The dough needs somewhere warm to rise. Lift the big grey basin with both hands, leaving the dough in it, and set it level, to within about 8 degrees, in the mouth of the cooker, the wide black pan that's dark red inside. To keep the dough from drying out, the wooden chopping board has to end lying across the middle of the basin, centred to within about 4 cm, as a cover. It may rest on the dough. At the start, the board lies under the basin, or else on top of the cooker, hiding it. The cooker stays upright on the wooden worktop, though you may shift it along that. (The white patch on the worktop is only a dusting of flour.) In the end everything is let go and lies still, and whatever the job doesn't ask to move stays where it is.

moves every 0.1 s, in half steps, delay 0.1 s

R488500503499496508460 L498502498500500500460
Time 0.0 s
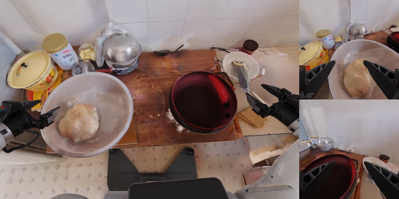C564 R600632326455527585588499548083e584655224 L403635308526560576595500468082e406624189

R478500504499494514460 L496502498500500498460
R451500510498488526472e503498492 L490504495502498496472
R430500514495482536491e503498492 L487506493503496494491
R408510518486478539500 L485510489501492490500e506488478
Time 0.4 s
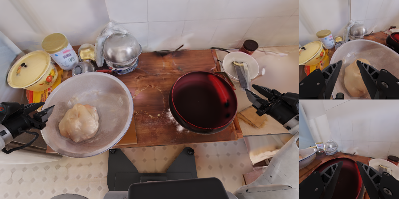C564 R593631327445520581584512553042e583656225 L402635308526559577595499469041e407624188

R390506522486476541500 L481512486499490486500e506484476
R377502525485476531500 L477516484495486486500
R377502523480478520500e501500512 L475514484495484484500
R390500518481482510500e513496509 L481510486495486484500
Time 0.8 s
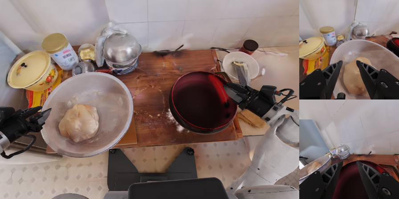C564 R570632332429513569568539562041e580657228 L398638305526557578596488476040e409623185

R405510511482484502500 L481510490495486484500e503490486
R409506512482488498500 L483508490495484486500e499482484
R409508510481488492500e617446491 L481512488493484487500
R391522504473488486500e623432515 L485512487493484483500
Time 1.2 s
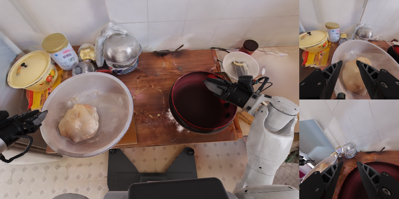C564 R552631336423519561561548562041e588653229 L395640303524557579596476488040e410623183

R379526503470488481500e600432553 L483512486492482479500
R373524501468490477500e569440587 L481514486492480479500e497478484
R375520501468492475500e534452612 L479514486490480481500
R374520499468494473500e495470626 L479516486489480483500
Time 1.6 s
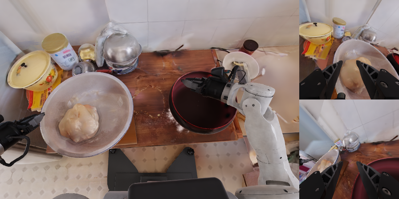C564 R530635338424539552564554555041e605642239 L391642300522558579592462503040e411622181

R372520496468496471500e469472638 L479514486489480483500
R362522492468498473500e453464646 L479516484489480483500e495470486
R358524489468500473500e432458649 L479516484489480483500
R365526484472498475500e416464625 L479516484491482485500
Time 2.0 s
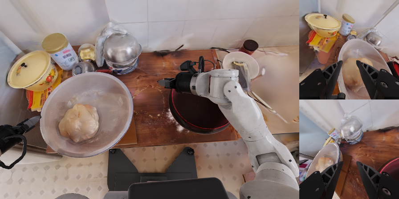C564 R506641337432561540573554541041e599637263 L388645297518561577585450519040e410617178

R375524485478498480500 L479516484493484485500e497470486
R395526483483500488500 L481514484495486488500e493458483
R409526480486500495500 L481516484495490491500
R443524485492500497500e467484527 L489510491496494496500
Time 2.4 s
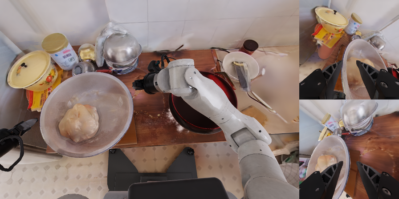C564 R482646333440574529579551533041e582633281 L384648294516562577577443530040e409612176

R463514489496500498500e490478521 L492506495e491464493
R488508499 L496502498e491464493
R494502499 L498504498
hold
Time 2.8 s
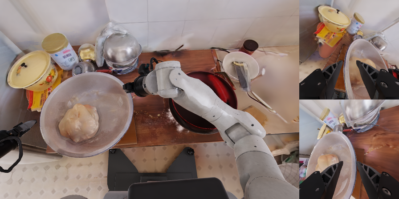C564 R476649332441576527580551531041e578631284 L383649294515563576575443532040e409608175

hold
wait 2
R498512498 L504512500
R494522497 L508522501
R488540495 L516538501
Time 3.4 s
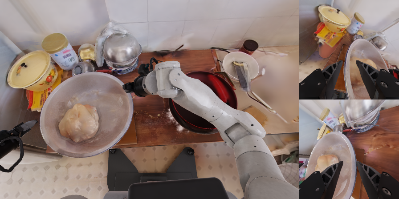C564 R475650332441576527580551531041e578631284 L383650294515563576575443532040e409607175

R485552493 L522546504e498490498
R483554488 L526546506e496490500
R481548488 L528544507
R483538490 L525532508
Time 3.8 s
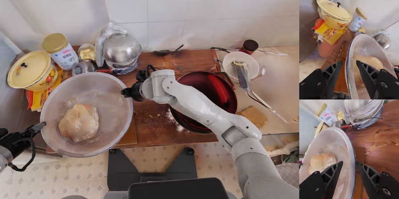C564 R472659331441576527580551531041e576634282 L387660295515563576575443533040e409607175

R487532493 L521524508
R488524495 L515518507
R491518493 L512514505
R496510496500500500460 L506504505500500498460
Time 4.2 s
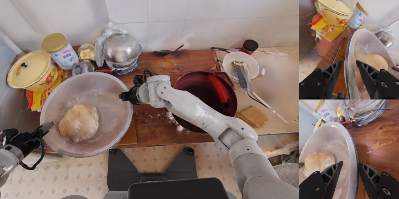C564 R469664329441576527580551531041e575636281 L390665296515563576575443533040e408608175

R500504498500500500460 L504500502500500498460
R500500500500500502475 L500500502500500500475
R496498498498498502487 L500502500500500502487
R496498498498498502487 L500502498500500502487
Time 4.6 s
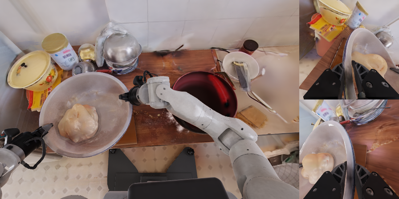C564 R469665329441576527580551531014e575637280 L391665296516563576575442532013e408608176

R496498498500500502487 L500502498500500500487
R496492498 L500496498
R496486498 L500490498
R498474500 L502476500
